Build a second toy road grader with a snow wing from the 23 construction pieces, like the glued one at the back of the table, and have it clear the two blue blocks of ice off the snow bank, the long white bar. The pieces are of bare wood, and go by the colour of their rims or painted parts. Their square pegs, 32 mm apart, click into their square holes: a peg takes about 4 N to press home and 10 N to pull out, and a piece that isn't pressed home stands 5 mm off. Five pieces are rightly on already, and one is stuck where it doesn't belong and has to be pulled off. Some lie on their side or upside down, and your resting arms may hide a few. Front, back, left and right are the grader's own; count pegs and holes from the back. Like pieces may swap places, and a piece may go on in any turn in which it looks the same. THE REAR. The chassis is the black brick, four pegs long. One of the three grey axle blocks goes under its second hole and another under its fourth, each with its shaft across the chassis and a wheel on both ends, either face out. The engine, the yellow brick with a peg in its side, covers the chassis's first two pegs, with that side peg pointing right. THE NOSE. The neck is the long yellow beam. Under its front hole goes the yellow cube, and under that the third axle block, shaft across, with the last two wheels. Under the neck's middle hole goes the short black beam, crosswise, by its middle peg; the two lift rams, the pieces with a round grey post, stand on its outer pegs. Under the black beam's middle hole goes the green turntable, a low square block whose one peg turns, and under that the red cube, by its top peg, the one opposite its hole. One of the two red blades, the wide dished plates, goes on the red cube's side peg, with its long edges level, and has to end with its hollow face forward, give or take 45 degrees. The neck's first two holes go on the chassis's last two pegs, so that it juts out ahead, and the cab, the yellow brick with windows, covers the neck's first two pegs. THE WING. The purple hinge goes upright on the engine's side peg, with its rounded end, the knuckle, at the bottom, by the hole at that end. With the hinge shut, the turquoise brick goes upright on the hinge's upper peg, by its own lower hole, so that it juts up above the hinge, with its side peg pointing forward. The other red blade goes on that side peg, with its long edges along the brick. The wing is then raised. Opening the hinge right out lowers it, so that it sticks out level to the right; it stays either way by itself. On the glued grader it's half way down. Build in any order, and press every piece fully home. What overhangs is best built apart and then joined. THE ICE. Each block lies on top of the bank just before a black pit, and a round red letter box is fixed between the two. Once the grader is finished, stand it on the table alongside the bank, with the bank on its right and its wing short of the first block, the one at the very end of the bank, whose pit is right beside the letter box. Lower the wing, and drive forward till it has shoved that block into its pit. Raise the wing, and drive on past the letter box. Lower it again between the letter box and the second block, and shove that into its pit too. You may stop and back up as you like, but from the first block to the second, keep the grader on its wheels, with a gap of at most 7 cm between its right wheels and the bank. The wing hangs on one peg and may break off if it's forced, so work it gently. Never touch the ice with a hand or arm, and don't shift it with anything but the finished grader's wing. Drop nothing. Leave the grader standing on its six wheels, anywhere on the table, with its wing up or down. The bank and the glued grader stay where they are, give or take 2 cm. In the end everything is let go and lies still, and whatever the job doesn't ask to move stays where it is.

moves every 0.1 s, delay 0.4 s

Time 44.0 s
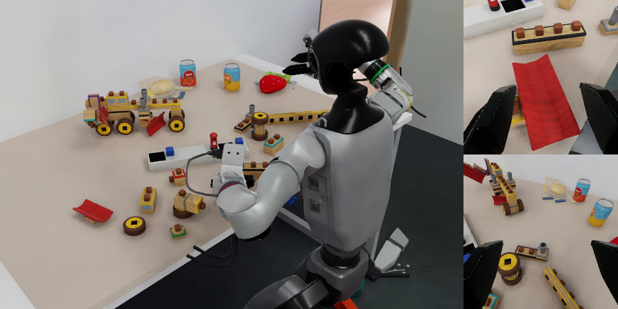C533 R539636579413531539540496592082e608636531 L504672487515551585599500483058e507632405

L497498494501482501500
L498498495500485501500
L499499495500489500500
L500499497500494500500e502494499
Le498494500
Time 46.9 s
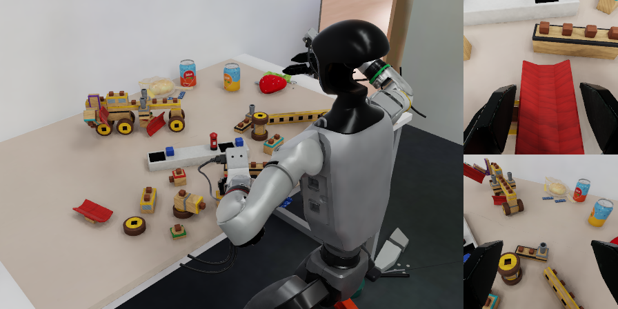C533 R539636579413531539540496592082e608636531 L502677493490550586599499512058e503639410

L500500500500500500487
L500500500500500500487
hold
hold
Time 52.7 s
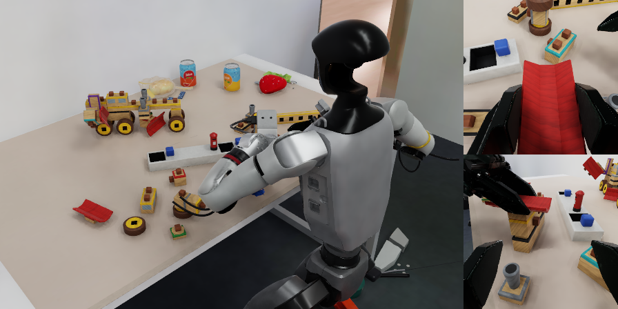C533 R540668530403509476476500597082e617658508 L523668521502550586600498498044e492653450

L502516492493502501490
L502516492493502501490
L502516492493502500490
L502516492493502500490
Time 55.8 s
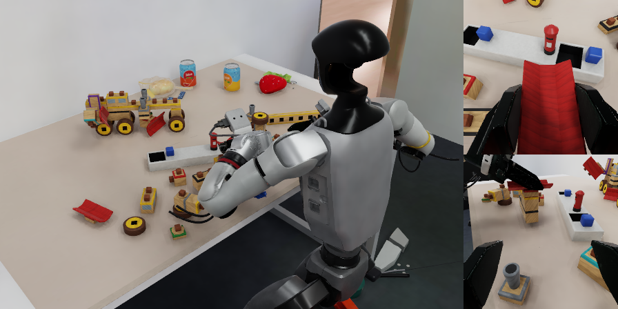C533 R540668530403509476476500597082e617658508 L497666517458551575587498550044e492654446

L500498501
L500498501
hold
hold
hold
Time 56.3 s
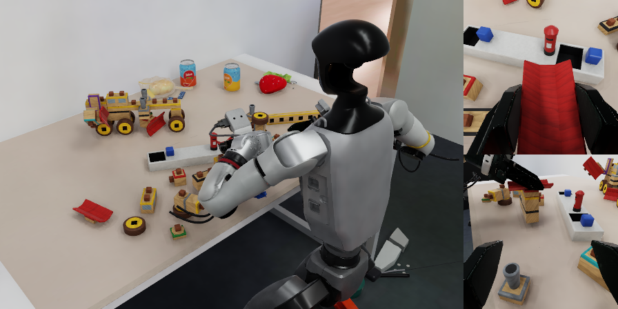C533 R540668530403509476476500597082e617658508 L497666518458550575587499550044e492654446

hold
L500503500
L500507500
L500509500
L499509500
L499507500499499499490
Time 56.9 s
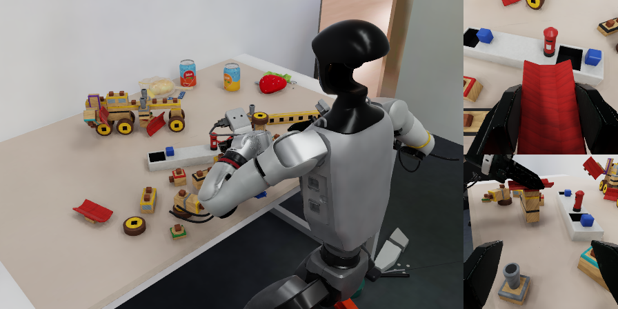C533 R540668530403509476476500597082e617658508 L497666518458550576587499549044e492654446

L499507499
L500505499
L500504499
L500502500
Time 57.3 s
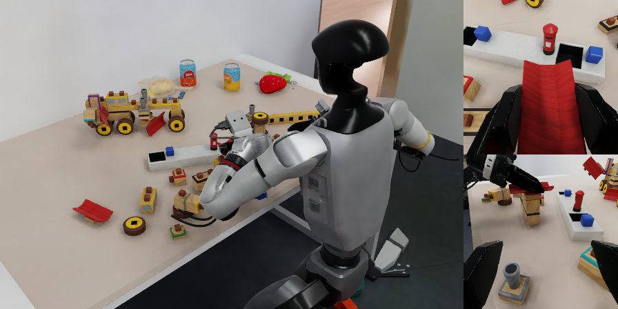C533 R540668530403509476476500597082e617658508 L497668518458549576587499549044e492655446

L500502499
L500502499
L500502499
L500502500
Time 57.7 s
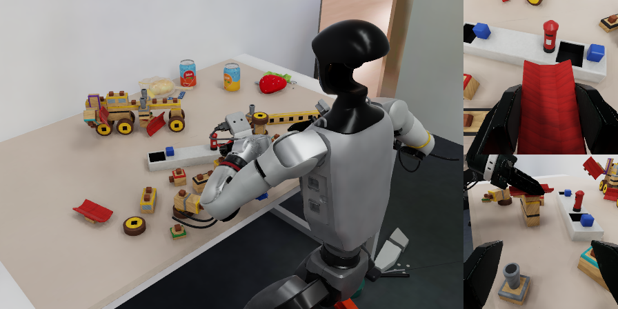C533 R540668530403509476476500597082e617658508 L497669518458550576587498550044e493655446

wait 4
Re505489508
Re508477517
Re508469523
Re503469524
hold
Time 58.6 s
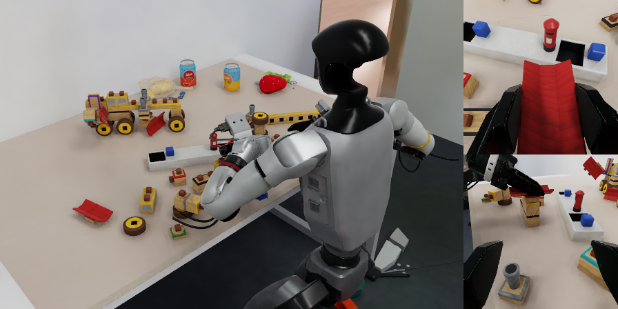C533 R540668529403509476476500597082e618657508 L497669518458550575587498550044e493655446

R502502503
R503502504
R503501504
R502500502
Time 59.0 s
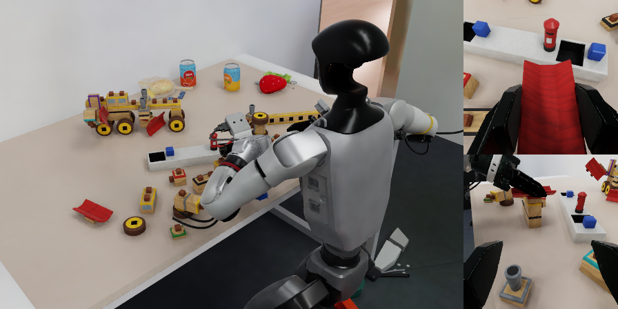C533 R540668529404508475475500597082e619650514 L497669518458550575587498550044e493655446

hold
hold
hold
hold
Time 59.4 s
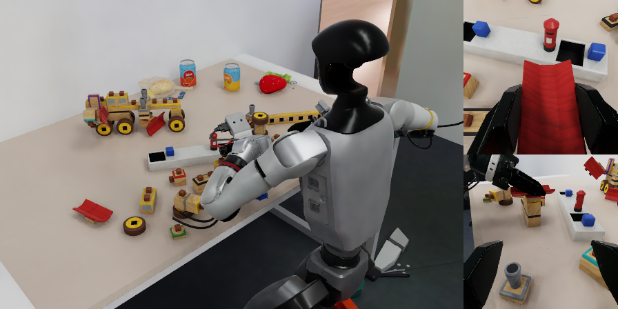C533 R541669529403509476476500597082e620647516 L497669518458550575587498550044e493655446

hold
hold
R487500495499496501464
R475500491499493502464
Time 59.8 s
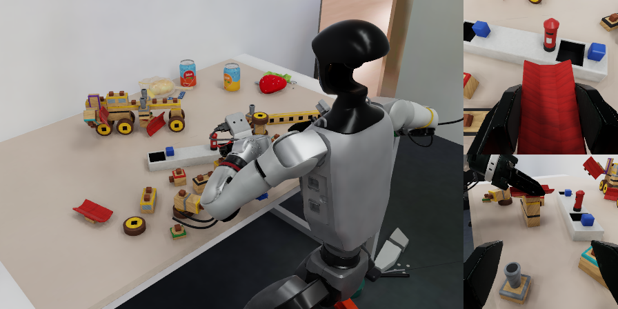C533 R541669529403509476476500597082e620647516 L497669518458550575587498550044e493655446

R460503484499489502477
R454507480498486500495
R451508479498485500500
R452510479499485499500
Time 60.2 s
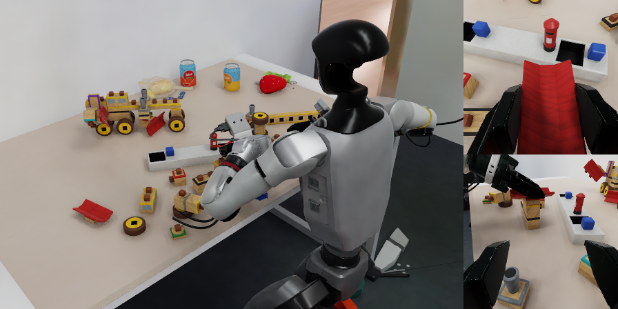C533 R538667529404506474474499597061e617648517 L497669518458550575587498550044e493655446

R463521483499488498500
R473530488500491498500
R486534493500496498500
R492531496
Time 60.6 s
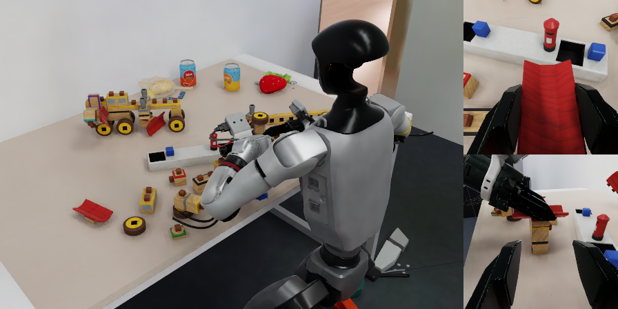C533 R520666523409501460460499591048e604656522 L497669518458550575587498550044e493655446

R493519494
R489509491
R491501492502498501500
R494499495
